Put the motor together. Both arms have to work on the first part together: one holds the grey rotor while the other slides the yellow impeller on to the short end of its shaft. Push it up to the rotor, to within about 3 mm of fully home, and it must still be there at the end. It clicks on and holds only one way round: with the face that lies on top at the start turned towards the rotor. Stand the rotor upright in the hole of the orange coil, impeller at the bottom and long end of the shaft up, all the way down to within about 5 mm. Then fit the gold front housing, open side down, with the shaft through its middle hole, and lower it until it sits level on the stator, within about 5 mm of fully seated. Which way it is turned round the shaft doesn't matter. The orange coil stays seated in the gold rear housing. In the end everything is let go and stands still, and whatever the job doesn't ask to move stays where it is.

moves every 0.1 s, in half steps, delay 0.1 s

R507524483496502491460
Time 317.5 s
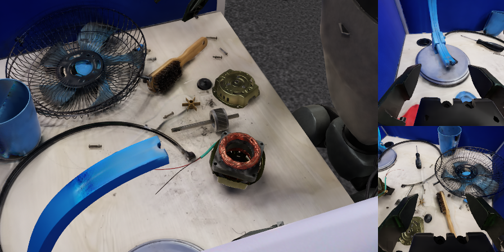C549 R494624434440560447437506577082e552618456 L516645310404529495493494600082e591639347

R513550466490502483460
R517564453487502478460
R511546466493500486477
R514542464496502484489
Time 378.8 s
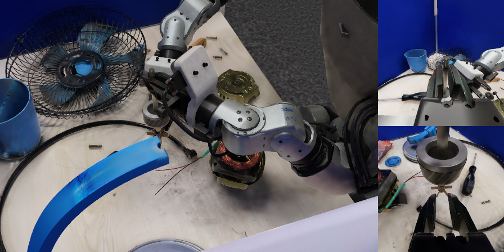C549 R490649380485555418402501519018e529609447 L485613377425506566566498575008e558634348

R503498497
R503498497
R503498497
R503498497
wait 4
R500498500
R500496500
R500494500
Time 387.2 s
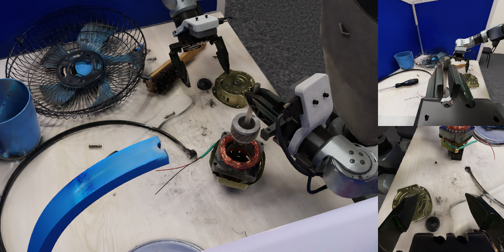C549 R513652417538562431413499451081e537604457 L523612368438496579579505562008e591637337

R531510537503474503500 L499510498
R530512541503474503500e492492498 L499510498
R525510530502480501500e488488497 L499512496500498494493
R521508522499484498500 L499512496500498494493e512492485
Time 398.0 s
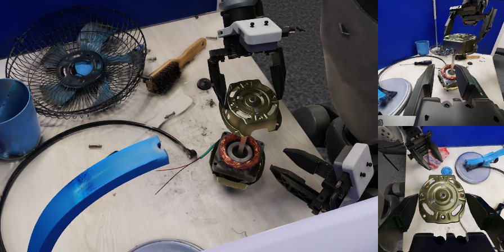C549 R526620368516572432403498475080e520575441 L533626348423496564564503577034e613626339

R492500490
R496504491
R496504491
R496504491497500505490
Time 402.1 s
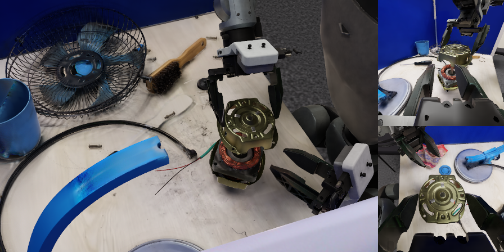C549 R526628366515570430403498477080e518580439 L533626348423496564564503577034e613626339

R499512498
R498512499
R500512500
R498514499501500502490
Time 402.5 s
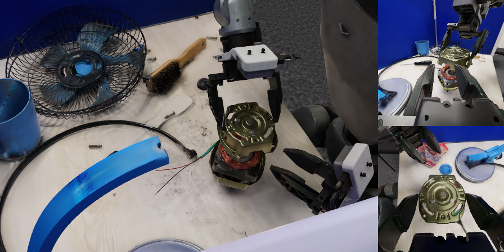C549 R526630366515570430403498477080e518582439 L533626348423496564564503577034e613626339

R498514499
R498514499
R498516501501500502490
R496514499
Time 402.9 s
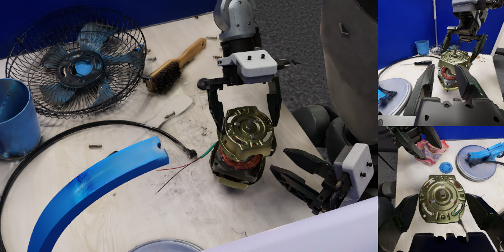C549 R526633366515571431403497476080e517583438 L533626348423496564564503577034e613626339

R496514501
R496514499
R496514499501500502490
R498514499
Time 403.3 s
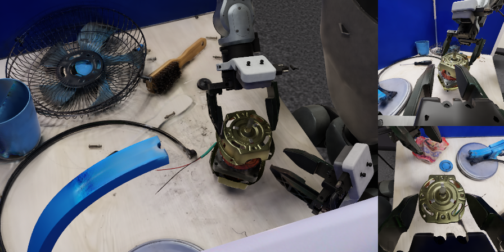C549 R526635366514571431403497476080e517585438 L533626348423496564564503577034e613626339

R496514501
R496514501501500502490
R498514499
R498514499
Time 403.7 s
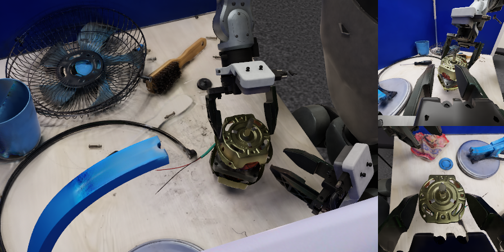C549 R525638367514572432403496476080e517586438 L533626348423496564564503577034e613626339

R498514501501502502490
R498514499
R498514499501500504490
R498516499
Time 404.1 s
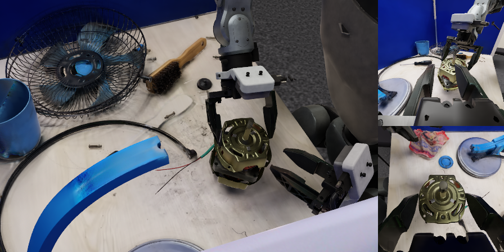C549 R525640367513573432403495476080e516587437 L533626348423496564564503577034e613626339

R496514501
R498514501
R498514499501500502490
R500510500
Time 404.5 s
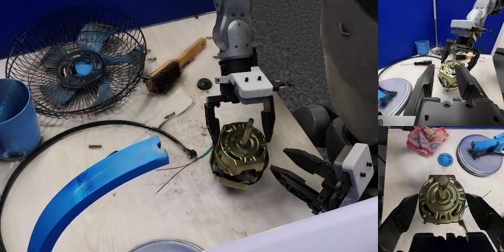C549 R525643367512573432403494477080e516589437 L533626348423496564564503577034e613626339

R498504499
R497504503
R497504503
R499504504
R499504504
R497504503
R497504503
R499502502
hold
R500500500
hold
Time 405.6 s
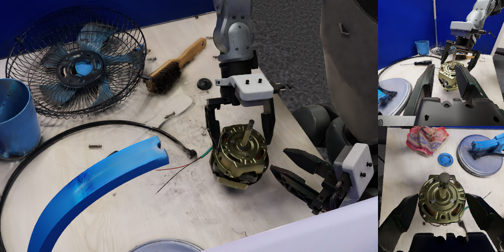C549 R525643366511573432403493476080e516589436 L533626348423496564564503577034e613626339

hold
hold
hold
R500498500498500499514
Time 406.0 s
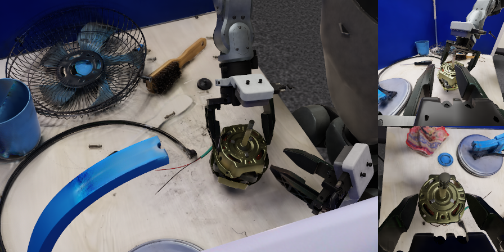C549 R525643366511573433403493476080e516589436 L533626348423496564564503577034e613626339

hold
hold
R503496495
R503496495
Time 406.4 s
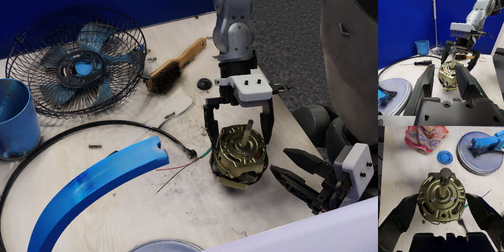C549 R524644367510574433403493477081e516589437 L533626348423496564564503577034e613626339

R503498497
R499494512
R497488528
R490484543
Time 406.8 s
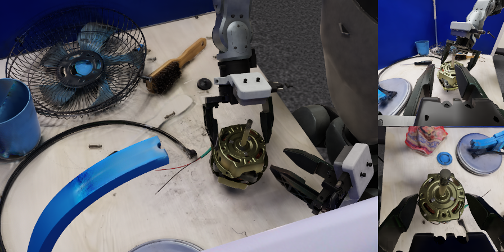C549 R524643368510573432403493478081e517589438 L533626348423496564564503577034e613626339

R492482544
R494482538
R497484528
R498488522
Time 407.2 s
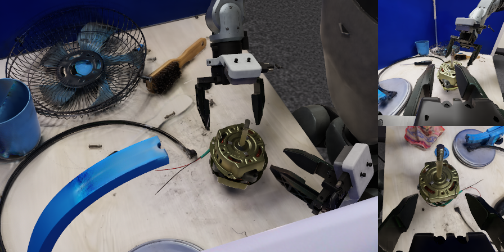C549 R520640377510573432403493478081e522584446 L533626348423496564564503577034e613626339

R499490518
R500492516
R498494514
R499496512
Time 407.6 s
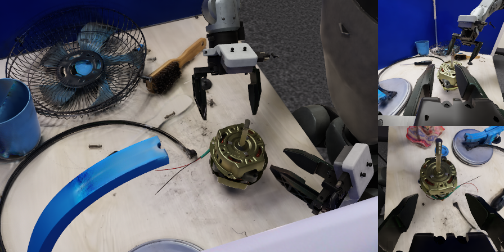C549 R519638380510573432403493478081e525582449 L533626348423496564564503577034e613626339

R499496512
R496496514
R497496510
R498498506
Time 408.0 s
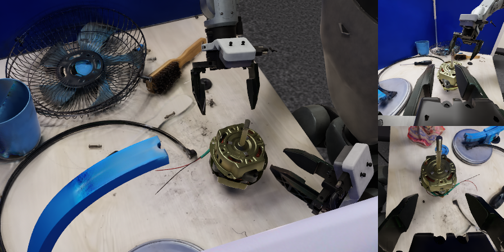C549 R519637382511573432403493477081e526581450 L533626348423496564564503577034e613626339

hold
hold
hold
hold
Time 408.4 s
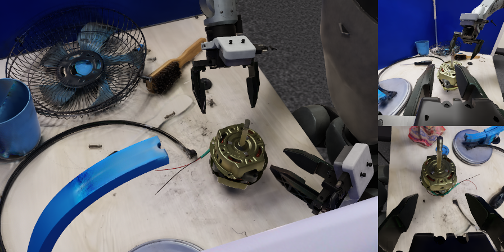C549 R519637382511572432403493477081e527581451 L533626348423496564564503577034e613626339

hold
hold
hold
hold
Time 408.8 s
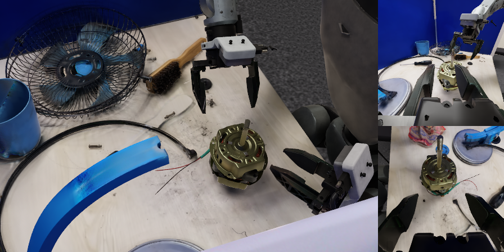C549 R519637382511573432403493477081e527581451 L533626348423496564564503577034e613626339

hold
hold
hold
hold
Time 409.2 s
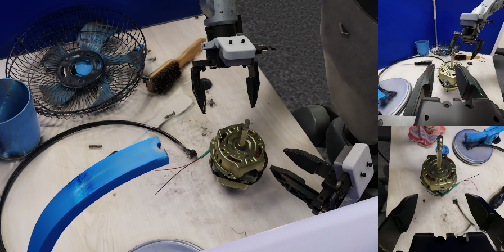C549 R519637382511573432403493477081e527581451 L533626348423496564564503577034e613626339

hold
hold
hold
hold
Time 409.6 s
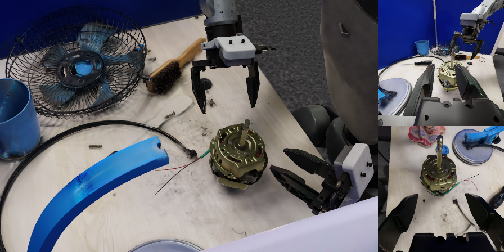C549 R519637382511573432403493477081e527581451 L533626348423496564564503577034e613626339

done
